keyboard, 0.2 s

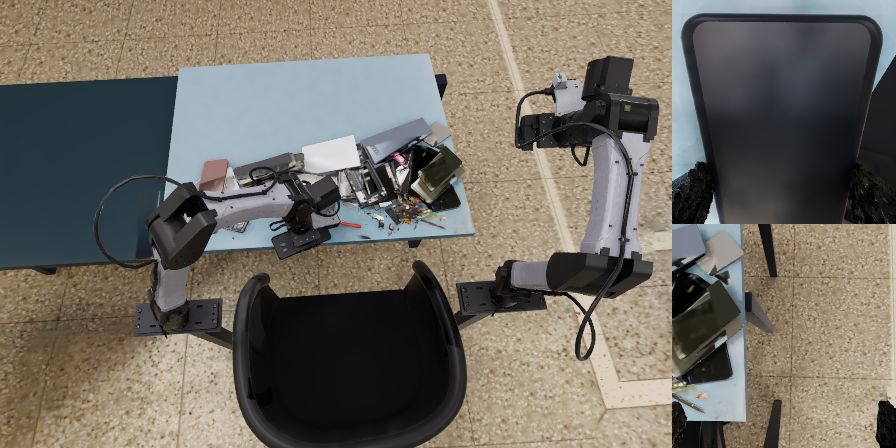R 421 736 496, -5 89 46, 100 2 7, 94. L -98 1013 376, -2 100 1, 40 2 -92, 68. Camera 1026, -1 93 38, 100 1 0

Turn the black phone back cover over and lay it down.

R> a18 f8 s5 i1 q2 j1 L> d2 r11 w2 i1 x5
